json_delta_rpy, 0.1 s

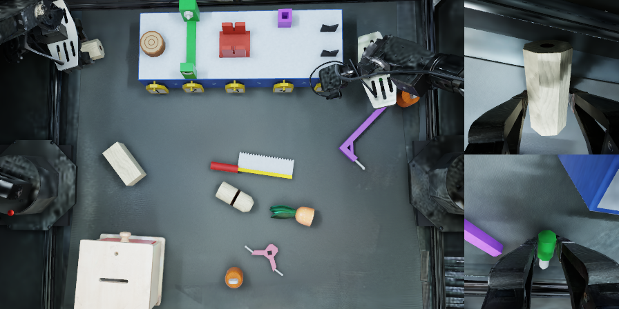R 229 -306 14, 4 -19 -98, 98 18 0, 18. L 310 353 17, -1 0 -100, 97 26 -1, 40. Camera -5 -37 868, 8 6 -99, 0 -100 -6

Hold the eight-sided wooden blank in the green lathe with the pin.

{"right": {"grip": 0.11}, "left": {"position": {"x": -0.3, "y": -0.1, "z": -0.3}, "grip": 0.47}}
